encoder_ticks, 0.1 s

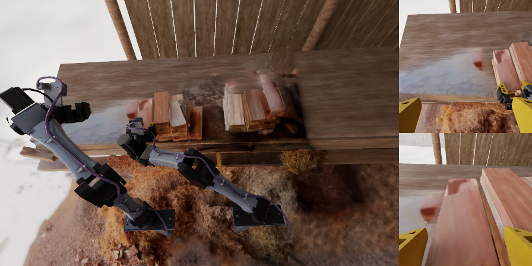R joints 63 154 124 5 60 17, 419 277 107, 98 1 -21, 3 -100 8, 76. L joints 48 98 117 -70 34 35, 339 463 361, 76 0 -65, 0 -100 0, 93. Camera -129 11 959, 50 -1 -87, -4 -100 -1
2765,3800,3457,2110,2731,2244,76,2592,3159,3374,1252,2436,2446,93

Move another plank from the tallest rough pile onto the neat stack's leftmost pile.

2752,3646,3342,2134,2717,2238,75,2592,3159,3374,1252,2436,2446,93
